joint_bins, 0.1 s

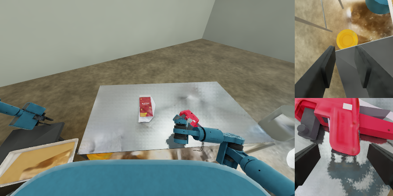R joints 139 -83 10 105 22 -127 -54, 431 -295 62, 39 -44 -81, -76 -65 0, 70. L joints -92 -25 93 -100 -79 79 86, 437 666 96, 21 -27 -94, -97 7 -24, 28. Torso joints 362. Base. Head 0 45. Camera 62 -4 709, 71 -1 -70, 0 -100 1

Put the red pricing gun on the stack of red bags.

127 132 126 123 126 137 127 252 128 128 128 128 128 128 128 98 128 128 128 128 128 128
